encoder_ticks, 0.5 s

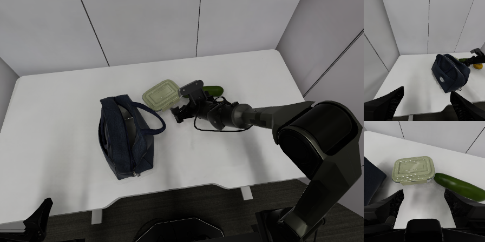R joints 28 111 -53 -5 -11 5, 413 -91 74, 64 35 -68, 46 -89 -3, 95. L joints -4 -1 -30 0 64 2, 107 291 252, 86 -9 -51, -13 -99 -3, 100. Camera 18 -28 688, 47 -6 -88, -13 -99 0
2369,3308,1444,1993,1928,2109,95,2006,2032,1712,2050,2771,2074,100

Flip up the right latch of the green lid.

2384,3365,1443,1967,1836,2100,96,2006,2032,1712,2050,2771,2074,100
